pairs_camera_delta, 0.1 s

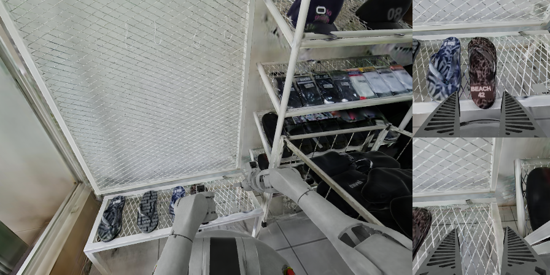R 210 258 929, -10 31 95, 98 -12 14, 101. L -21 368 823, -5 46 89, 99 -11 11, 91. Base. Camera 814, -4 -86 -51

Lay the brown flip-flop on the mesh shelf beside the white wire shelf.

R: position x=+0 y=+0 z=+0 grip=+1 | L: position x=+11 y=+16 z=+7 rotation rx=-2.6 ry=+0.8 rz=-0.6 grip=+6 | base forward=+0 left=+0 turn_left=+0.0
